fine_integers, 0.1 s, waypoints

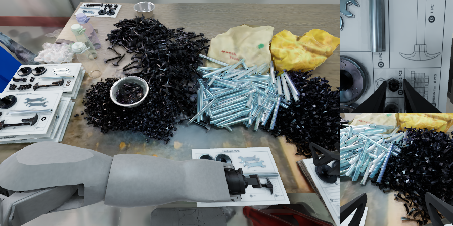R 443 -447 157, 92 -1 -39, -2 -100 -1, 89. L 332 -113 20, 1 -30 -95, -100 -2 0, 26. Camera 324 124 640, 47 -1 -88, -1 -100 1
44346,-44676,15733,26220,-345,17281,8903,33241,-11291,1951,20742,-20436,3228,2571

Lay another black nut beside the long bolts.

44368,-44649,15748,26259,-405,17246,8903,33517,-10910,3417,20775,-20459,3215,2619
